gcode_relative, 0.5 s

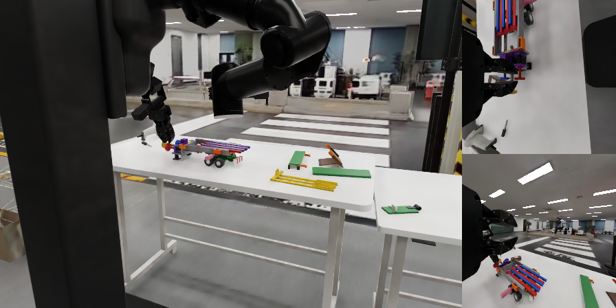R 351 -152 310, 90 43 -7, -5 -6 -100, 26. L 454 163 85, 34 -3 -94, 9 100 0, 19. Camera -728 -628 412, 89 37 -27, 39 -92 0

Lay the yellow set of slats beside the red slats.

T1 G91 G1 X-4.9 Y-7.5 Z-6.1 A-1.3 B0.1 C0.0 S27.5
T2 G91 G1 X0.0 Y2.8 Z4.0 A0.0 B0.0 C0.0 S19.6
